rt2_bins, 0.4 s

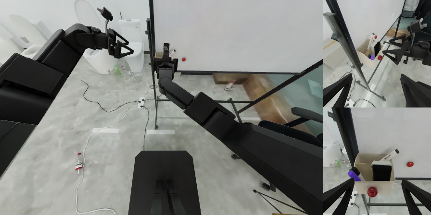R 721 1 1014, 97 -4 -22, -4 -100 -1, 82. L 692 185 1104, 39 -82 -42, -90 -43 -1, 85. Base. Camera 218 26 1337, 50 0 -87, 0 -100 0

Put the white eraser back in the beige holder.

0 121 128 137 128 126 128 45 128 128 128 128 128 128 39 128 128 128
